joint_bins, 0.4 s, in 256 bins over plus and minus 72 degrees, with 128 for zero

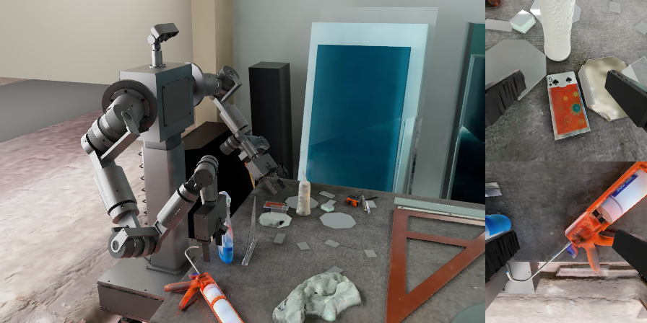R joints 130 -45 -86 -101 39 142 15, 418 -538 133, 2 1 -100, 2 -100 -1, 96. L joints 47 83 -12 -99 0 98 -82, 468 91 102, 69 -18 -70, -17 -98 8, 83. Camera 933 -1679 896, -32 88 -34, 94 34 0

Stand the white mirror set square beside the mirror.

128 128 128 128 128 128 128 255 134 114 150 139 184 104 110 255
